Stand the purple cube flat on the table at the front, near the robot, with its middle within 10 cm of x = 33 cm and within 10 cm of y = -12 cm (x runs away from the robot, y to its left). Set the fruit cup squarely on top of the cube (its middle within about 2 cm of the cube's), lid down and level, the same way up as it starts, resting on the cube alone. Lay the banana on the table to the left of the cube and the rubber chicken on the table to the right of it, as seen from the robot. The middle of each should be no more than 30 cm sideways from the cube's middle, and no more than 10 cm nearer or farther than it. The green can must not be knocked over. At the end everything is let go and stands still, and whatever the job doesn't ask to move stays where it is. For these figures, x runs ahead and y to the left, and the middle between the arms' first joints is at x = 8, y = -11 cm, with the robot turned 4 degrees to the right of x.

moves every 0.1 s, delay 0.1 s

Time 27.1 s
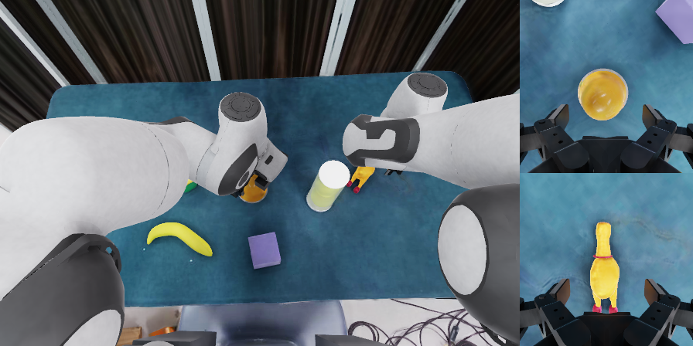C567 R572703345500600500577500436085e561562259 L488698330501600500443501418085e447558253

L503505504
L503505504
L502505504
L502504503
L501502502
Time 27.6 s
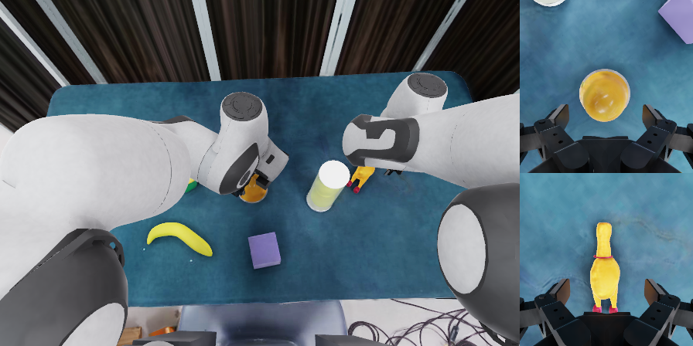C567 R572703345500600500577500436085e561562259 L489699331501600500443500418085e447559254

hold
hold
hold
hold
hold
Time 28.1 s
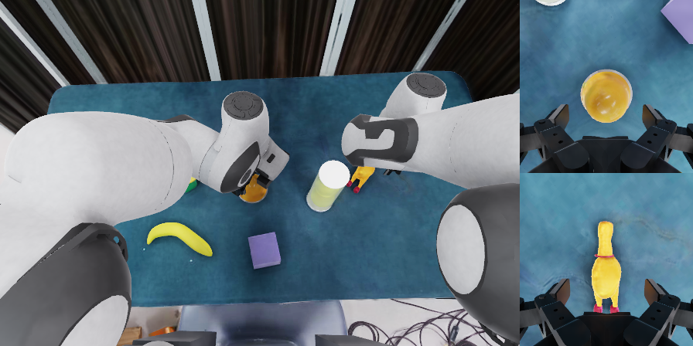C567 R571703345500600500577500437085e561562259 L489699331500600500443500418085e447559255

hold
hold
R501505501500500500496 L499506501
R501510503 L499513502
R501516504500500500491 L500520503
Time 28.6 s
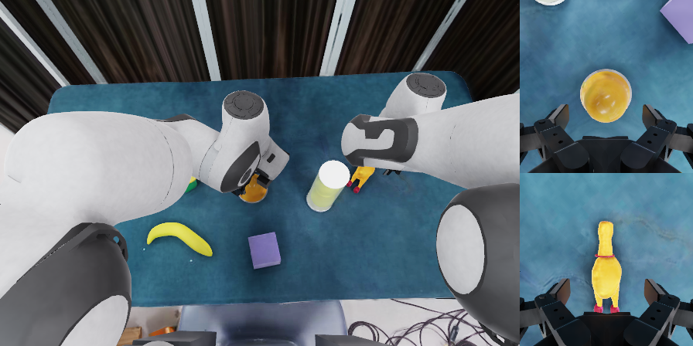C567 R571703345500600500577500437081e561563260 L489699331500600499442499418085e448560256

R501520505499499500495 L500526505
R500522505499499500492 L501529506
R500521505 L502529506
R499519504 L502526505
R499516503 L502522505
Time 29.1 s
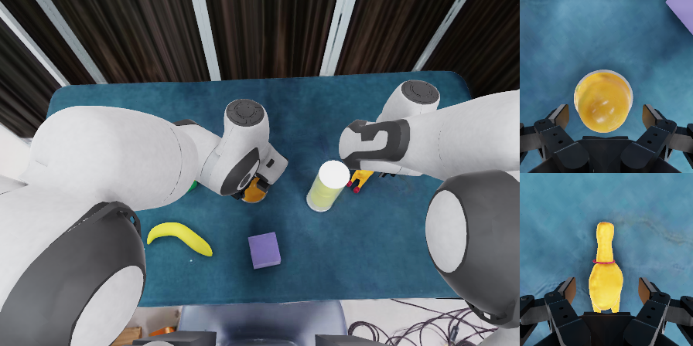C567 R571711345500600500578499437072e561566264 L488708331499600498443498418085e449563260

R499512502 L502517504
R499509502 L502514504
R499505502 L501510504
R499504502 L501507504
R499502502500500501460 L501505505502501499460
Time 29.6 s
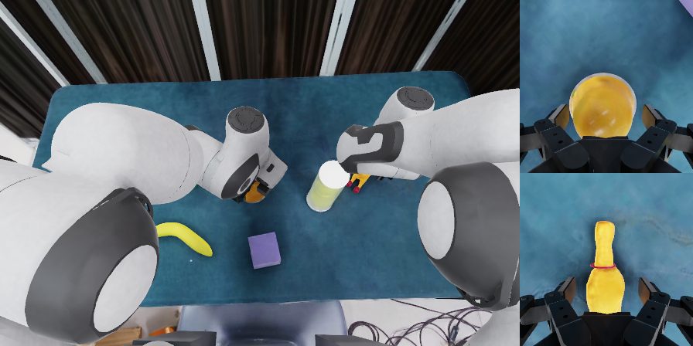C567 R571714345501600499578499437072e561568267 L488712331499600498442498418085e450565264

R499501502500500501460 L501504505502501499460
R499501503501500500460 L502503505502500499460
R499501503501500500460 L501503503502500499460
R499501502500500500461 L501503503502500499460
R499501501500500500472 L501503503502500499460
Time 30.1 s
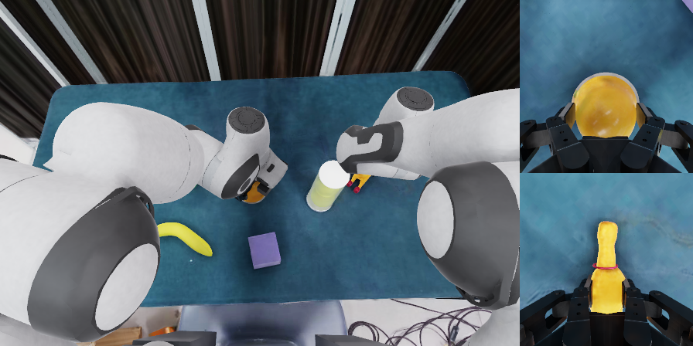C567 R571714345501600500578500437028e561568267 L489712331499600498442498418069e450566264

R499501501500500501472 L501503503
R499501501500500501472 L501503503
L501503503
L501503503
L501503503
L500503502
R500498500 L499496500
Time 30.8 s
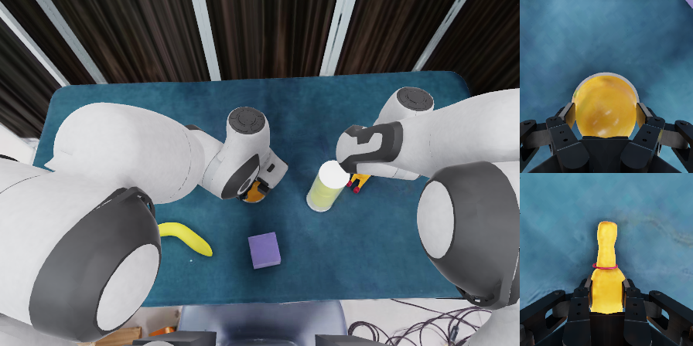C567 R571714345500600500578500437028e561568267 L489712332499600499442499419069e450565264

R500496499 L499489498
R500491499 L500479487
R500486499 L502469475
R500483499 L503464469
R500479498 L503457462
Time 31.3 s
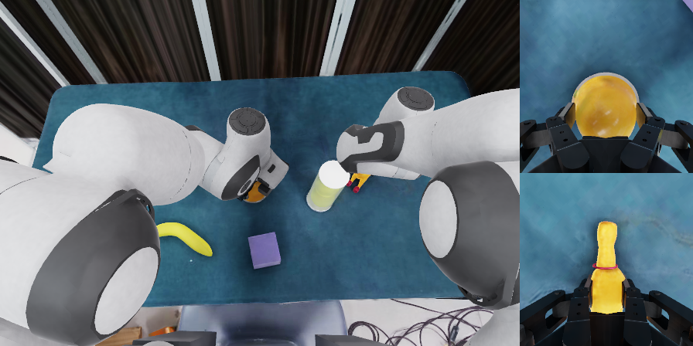C567 R571714346500600500578500437028e562568267 L490710330500600500441500419069e450564261

R500477496 L501456459
R500476494 L499458460
R500477493 L497462463
R501480493 L496468468
R501482492 L495473472
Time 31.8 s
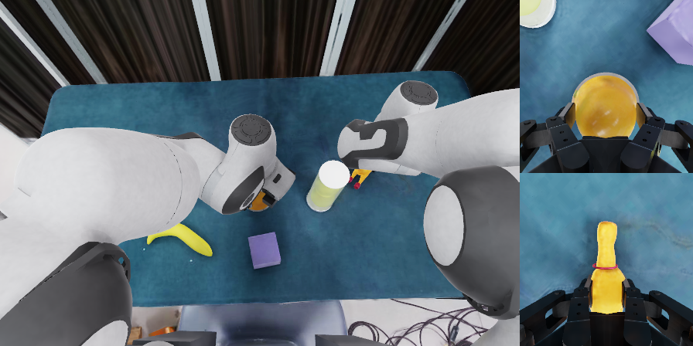C567 R571710347499600501578501437028e562566265 L493701321500600501441501419069e449558251

R502484491 L496476475
R502485490 L496479477
R502485490 L496480478
R502485490 L497480479
R502485489 L497480479
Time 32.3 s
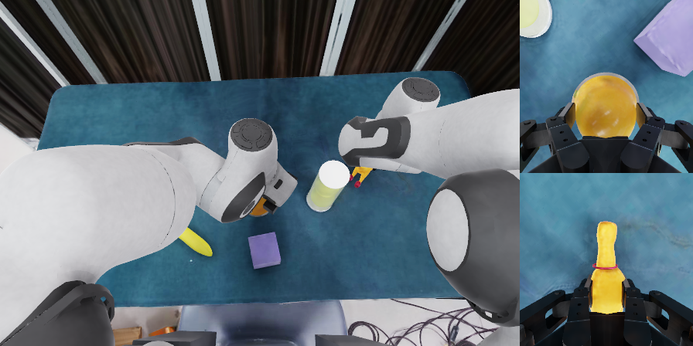C567 R571708347499600501578501437028e562565264 L493697317500600501442501419069e448555245

R503485489 L497479479
R503486489 L496481481
R503488489 L495483484
R503488489 L495485486
R502489489 L495487487
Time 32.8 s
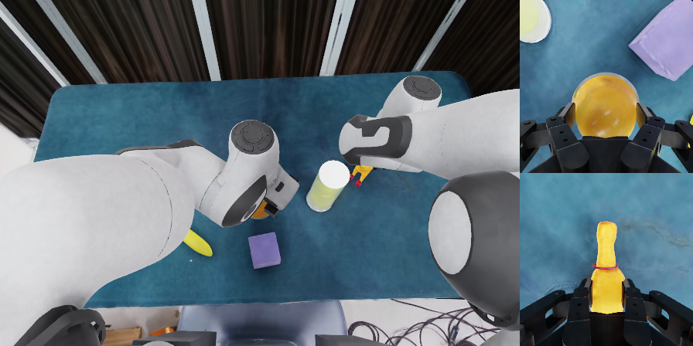C567 R571707347499600501578502437028e562565263 L493695315500600502442501419069e448554242

R502489489 L496488487
R502489489 L496488487
R502489489 L496488489
R502489489 L496489491
R503490489 L496489493
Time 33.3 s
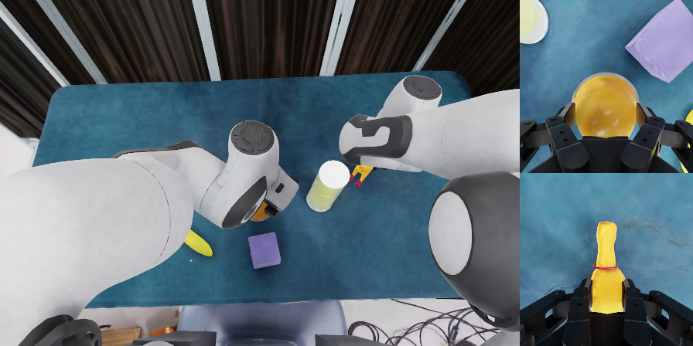C567 R570706347499600500578501437028e562564263 L493695314500600500442500418069e447553241

R503492491 L497490493
R503495493 L497490493
R503499496 L497490493
R503501497 L497490493
R503501498 L497490494
